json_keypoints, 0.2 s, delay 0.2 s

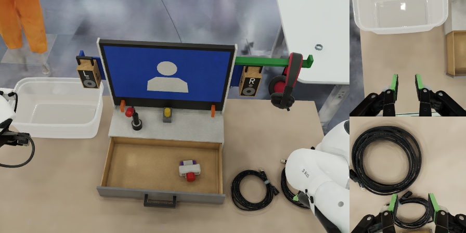R 415 -422 83, 1 7 -100, -98 20 0, 52. L 455 390 261, 39 -1 -92, -4 -100 -1, 31. Camera 24 -54 1009, 58 2 -82, 3 -100 0
{"right": {"points": [413.5, -430.0, 202.6, 450.4, -428.7, 83.0, 379.9, -414.4, 83.0]}, "left": {"points": [407.7, 391.3, 371.7, 453.7, 365.0, 261.1, 455.5, 415.8, 261.4]}}

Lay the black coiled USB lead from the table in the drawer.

{"right": {"points": [405.3, -445.6, 202.6, 441.4, -449.5, 82.7, 371.3, -434.9, 82.5]}, "left": {"points": [407.8, 391.3, 371.8, 453.7, 365.4, 261.1, 455.5, 415.6, 261.5]}}
